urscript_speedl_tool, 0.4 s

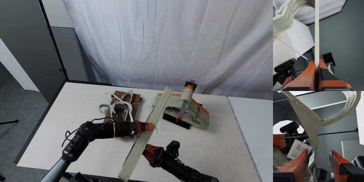R 56 637 218, -87 -22 45, -29 95 -8, 44. L 59 505 261, 99 5 12, 9 -94 -34, 5. Camera 946, 2 75 66, 100 -2 0

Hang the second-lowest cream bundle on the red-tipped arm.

speedl(in_tool([-0.004, 0.003, 0.039, 0.01, 0.00, 0.00]), a=5) # right
rq_move(142) # right
speedl(in_tool([0.000, 0.000, 0.000, 0.00, 0.00, 0.00]), a=5) # left
rq_move(255) # left
